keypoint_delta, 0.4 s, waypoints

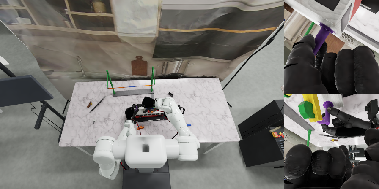R -28 1147 562, -45 81 -37, 71 7 -71, 47, tips -11 -132 203, -15 -178 194, -12 -132 120, 20 -127 119, 24 -145 107. L -71 1257 630, 80 19 57, -58 -2 81, 12, tips -6 148 204, -3 161 189, -15 134 118, 3 130 110, 11 131 104. Camera 1382, -2 85 52, 100 2 0

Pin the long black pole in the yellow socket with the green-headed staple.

R500500500497500503503500497t500500500i500500500r500500500 L521501477459498534453497560r500500500
